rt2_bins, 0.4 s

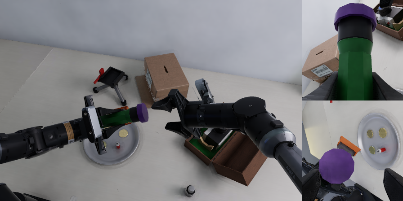R 302 -24 221, 13 83 -54, -14 -52 -84, 76. L 283 107 184, 70 -63 -34, -68 -42 -60, 36. Camera 1 -67 688, 58 15 -80, 25 -97 0

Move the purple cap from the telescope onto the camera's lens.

0 129 131 131 134 136 122 62 128 128 128 128 128 128 255
